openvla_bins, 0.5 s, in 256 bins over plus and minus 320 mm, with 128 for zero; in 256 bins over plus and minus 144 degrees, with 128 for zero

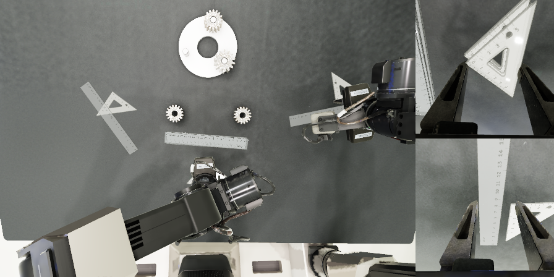R 315 -63 528, 1 -16 99, -20 -97 -16, 42. L -2 90 555, 3 -14 99, 7 99 14, 53. Camera 563, -1 16 -99

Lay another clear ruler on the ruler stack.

128 127 133 128 128 128 36 128 129 125 128 128 128 164
